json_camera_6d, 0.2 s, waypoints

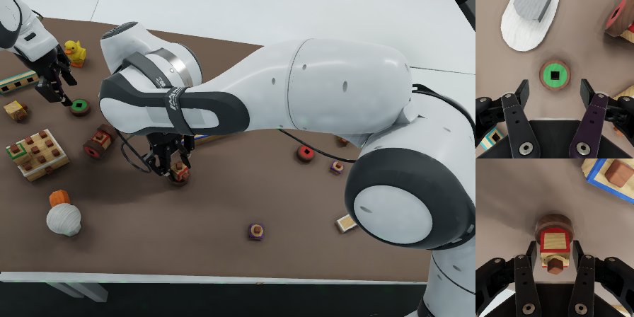R -142 29 756, 17 72 67, 65 -59 48, 48. L -428 -166 792, 8 50 86, 9 86 -50, 67. Camera 714, 16 -52 -84
{"right": {"position": [-0.142, 0.029, 0.756], "rotation": [-0.741, -0.355, 0.569, 0.650, -0.592, 0.477], "gripper": 0.048}, "left": {"position": [-0.428, -0.166, 0.792], "rotation": [0.992, -0.120, -0.027, 0.090, 0.860, -0.502], "gripper": 0.067}}

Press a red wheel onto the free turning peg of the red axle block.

{"right": {"position": [-0.142, 0.028, 0.755], "rotation": [-0.742, -0.357, 0.567, 0.649, -0.593, 0.476], "gripper": 0.048}, "left": {"position": [-0.428, -0.166, 0.792], "rotation": [0.992, -0.120, -0.025, 0.091, 0.861, -0.501], "gripper": 0.068}}
